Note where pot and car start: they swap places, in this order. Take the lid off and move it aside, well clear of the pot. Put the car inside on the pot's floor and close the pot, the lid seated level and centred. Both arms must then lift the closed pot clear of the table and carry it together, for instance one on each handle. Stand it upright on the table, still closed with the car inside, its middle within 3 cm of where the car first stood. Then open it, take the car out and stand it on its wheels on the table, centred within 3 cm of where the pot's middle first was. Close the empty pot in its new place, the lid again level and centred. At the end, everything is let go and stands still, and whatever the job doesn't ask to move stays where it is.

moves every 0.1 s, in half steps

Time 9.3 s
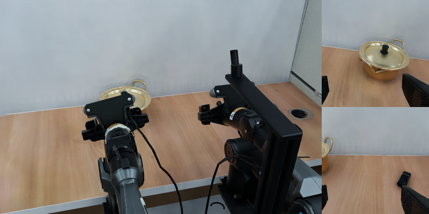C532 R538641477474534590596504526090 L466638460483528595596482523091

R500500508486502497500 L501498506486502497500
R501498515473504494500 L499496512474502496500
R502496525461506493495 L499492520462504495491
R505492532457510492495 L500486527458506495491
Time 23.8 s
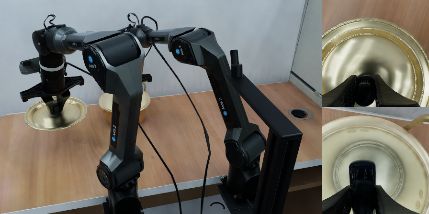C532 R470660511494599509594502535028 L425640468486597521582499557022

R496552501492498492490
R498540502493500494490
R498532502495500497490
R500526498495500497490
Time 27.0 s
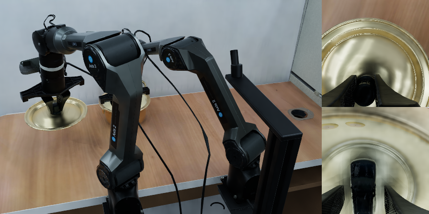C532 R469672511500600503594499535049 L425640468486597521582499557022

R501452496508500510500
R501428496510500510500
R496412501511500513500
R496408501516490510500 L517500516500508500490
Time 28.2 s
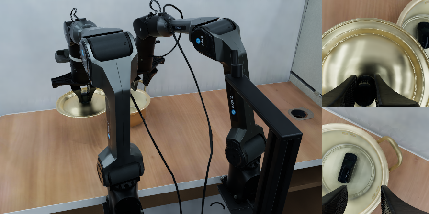C532 R482646516485596525577495563041 L444641486494597523594498534022

R565486558532466511500 L557494566502522502490
R561484555534466514495 L557494566502522502490
R562484553536466514495 L557494566502524502490
R564482554536466514495 L557494564502524502490
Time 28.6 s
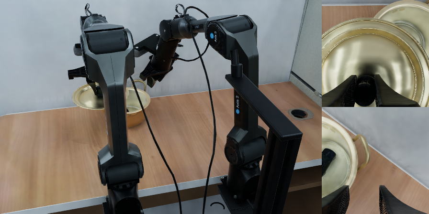C532 R494647523473590534564490576037 L454641496497597525598498521022

R563482555536468514500 L557494564502524502490
R563482555536468514495 L559496563501524504490
R563482555536468514500 L560500561499522504490
R556482550532472511500 L555518554500514502490
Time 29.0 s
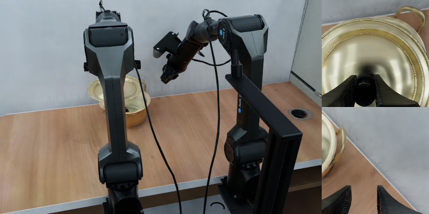C532 R504646531459581541550483585032 L464642507499597526600498508022

R551482545531476509500 L549534548498506502490
R532486530521486505500 L531550534
R516492518512494503500 L517556526
R506498510 L507546516
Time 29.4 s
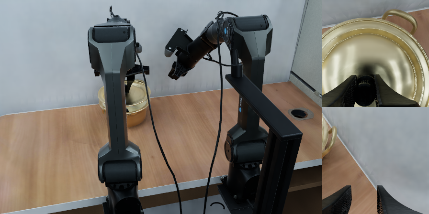C532 R508644534452575545543476587032 L469649511500597524600498507022

R506500508 L503538507
R506502508 L502530502
R506502508 L500526502
R506502508 L500518502502502502521
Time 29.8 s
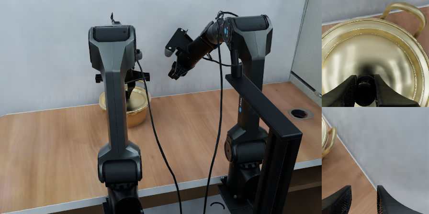C532 R508644535452575545543476587032 L469655512500597525600498507025

R505502507 L500510502502502502521
R505502505 L500504502502502502514
R505500505
R505500505
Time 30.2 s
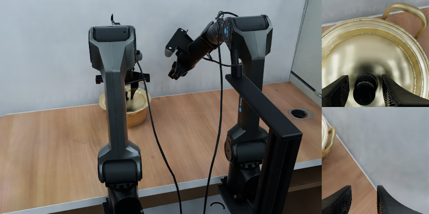C532 R508644535452575545543476587032 L469655512500597526600498507041

R505500505
R505500505
R505500505 L500482498500500502500
R503500505 L500462500500498502500
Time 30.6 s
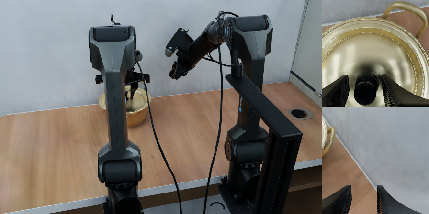C532 R508644535452575545544476587032 L469655512499597525600499507041

R501500504 L499448496502482498500
L498438491507468495500
L493444478510456494500
L489450469510454492500
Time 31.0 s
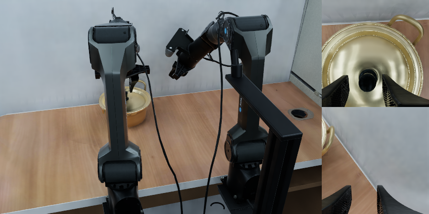C532 R509644535452575545544476587032 L468648511496596528597497522041

L485468458510452492500
L485482449508452492500
R477502495 L483490449508452494500
R454502487 L480490454510452494500
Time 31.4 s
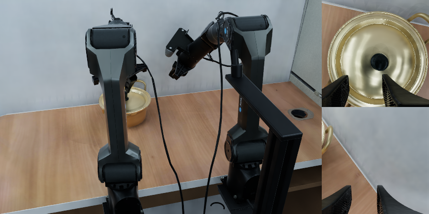C532 R508644535452575546544475586032 L466646503492595529588493546041

R431504480 L479490456512452492495
R418508473 L481490457514452493495
R420508473 L481490457514454493494
R429508478 L482490463512458494500
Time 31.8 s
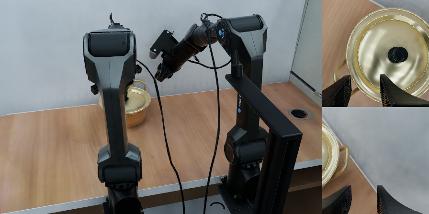C532 R495644532452574546544475586032 L464646495487594532574488566035

R445508481 L484490470509466496500
R454506485 L486492472509468496500
R461502489 L486492472509470496500
R467500492 L487492475509472498500
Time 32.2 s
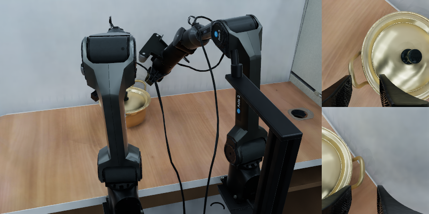C532 R488646529452575545544476586032 L462646490484593532561484577035

R472498496 L488492481509478498500
R482496500 L489492483507480497500
R489494502 L491492486507482497500
R493494503 L491492484506482499500
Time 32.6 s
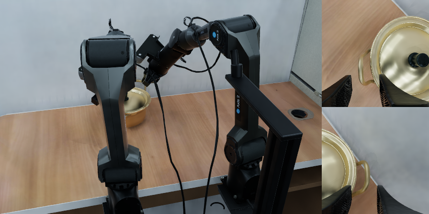C532 R486647528453576545545476586032 L461646487481593533553481583035

R493492503 L490492481506480499500
R494494501 L491492484506482499500
R496494501 L494492488504488499500
R496494501 L497492493502494498500
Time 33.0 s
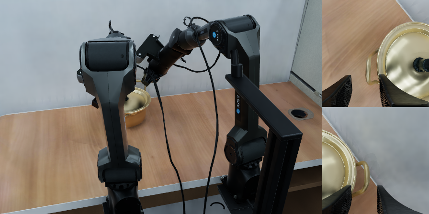C532 R486647529453576545545476586032 L460645485479592533546479587035

R496494501 L499494496
R496494501 L498494498
R496494501 L498494498
R496494501 L498494498
R496494501 L498494498
R496494501 L498494498
R496494501 L498494498
R496496501 L498496498
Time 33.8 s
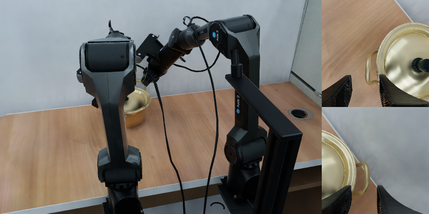C532 R485646529453575546544476586032 L460645485479592534546479586035

R498496502 L498498498
hold
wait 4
R492516508 L497518503
R485532519 L493536511
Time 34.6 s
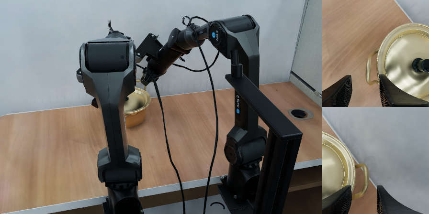C532 R485646529453575546544475586032 L459645485479592534545479587035

R478542526 L490552518
R475544527 L488560524
R477534521 L489552522
R481526518 L491542521
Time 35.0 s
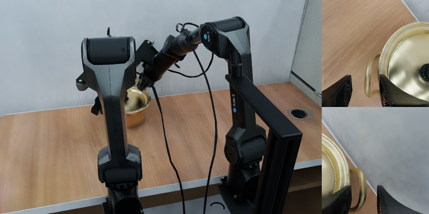C532 R481654533453576546544475586032 L458653488480592533544478587035

R488514509500500502491 L495528513502500502491
R493506505500498502491 L496518507500500502491
R496502501500498500482 L497512503500500502482
R498502500500498500484 L497510503500502502483
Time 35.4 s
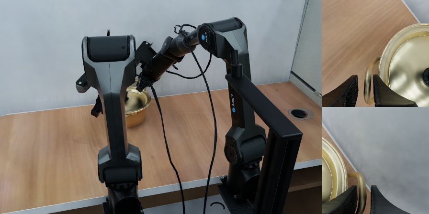C532 R480655534453575546544475586018 L457654489479592534544478587020

R500502500500500500487 L499510504500502502486
R500502500500500500491 L500512502498502502490
R502504500500500500492 L498512500498502502494
R504504499500498498495 L498512500498502502495
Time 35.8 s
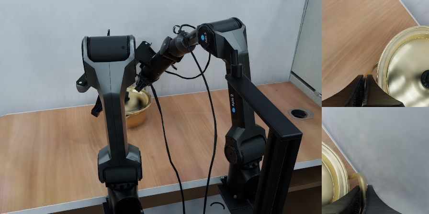C532 R479655534452575546545476586008 L457654489479591535544477587006

R504504499500498498495 L498512500498502502495
R504504499 L498512500498502502495
R504486499 L498494500
R504468499 L498476500
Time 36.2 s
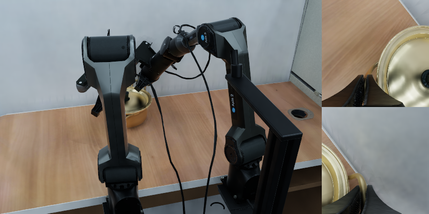C532 R479655534452575546546477586008 L458654489479591535545477587006

R507446497 L498452500
R509426496503498497493 L497430503498504500496
R530416495503504497493 L509422506500508500496
R550416495505510497493 L521424509500514500496
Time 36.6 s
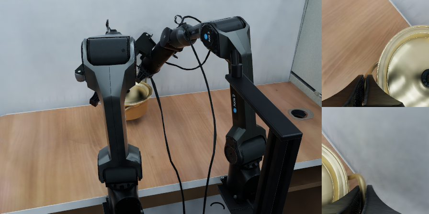C532 R481646534454576546549479585008 L458645490480592534547479585006

R573434496505512497493 L538444513500516500496
R587452495505512497493 L550460514500518500496
R596472493505512497493 L561478512500518500496
R598482492503514495493 L563488510500516500496
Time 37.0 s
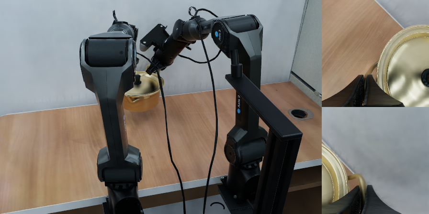C532 R493640534459576551557478579008 L466639492484592536556478580006

R598486492505512495493 L563492512500516500496
R598488494505514497493 L562494516500516502496
R600490494505514497493 L561494518499518504496
R597490496505514497493 L561494520499518504496
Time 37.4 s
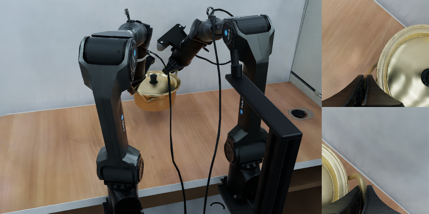C532 R507640533464576553563478575008 L476639493488592537562478575006

R595488495505514497493 L561494520502518502496
R595488495505514497493 L561494522502518502496
R596490493505514497493 L561494520501518504496
R596490493505514497493 L563494523501518504496
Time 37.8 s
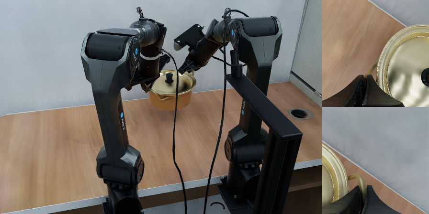C532 R523639533470576557571478567008 L488639496493592539570477567006

R596490491505514497493 L563496521499518504496
R595492489505514497493 L563496521499518504496
R593492488503514497493 L563496519499516504496
R591492488503514497493 L563496521499516504496
